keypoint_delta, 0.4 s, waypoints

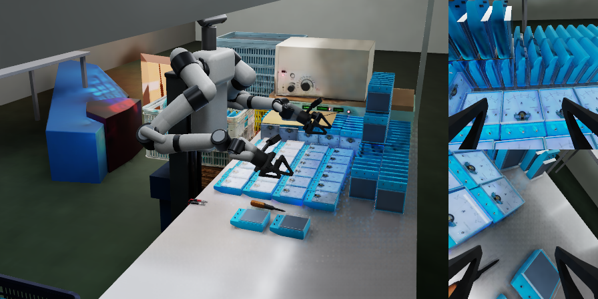R 209 685 1625, 82 57 4, 36 -46 -81, 89. L 447 669 2092, 85 36 -37, -40 0 -92, 89. Base. Camera 835, 0 34 94, 100 0 0

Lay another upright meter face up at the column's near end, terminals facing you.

R630480566511496494452551450 L500500500500500500500500500 B500500500
